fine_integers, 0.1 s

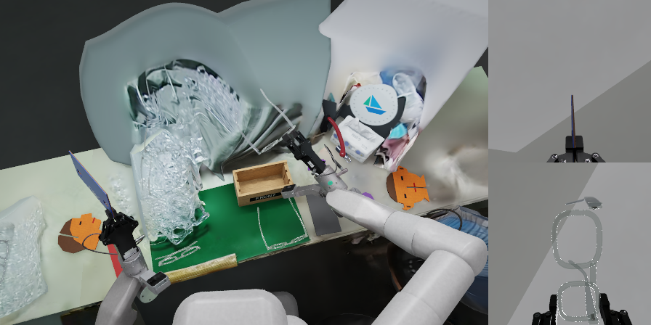R 553 -167 305, 67 62 41, -72 43 54, 46. L 329 275 391, 50 7 87, 60 -75 -28, 3. Camera 73 -12 1133, 44 -2 -90, -6 -100 -1
55346,-16691,30496,-687,12314,12118,4566,32895,27529,39108,-6548,1505,-23384,261

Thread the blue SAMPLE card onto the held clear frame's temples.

55347,-16697,30498,-681,12313,12114,43,32891,27334,39496,-6497,1466,-23512,0
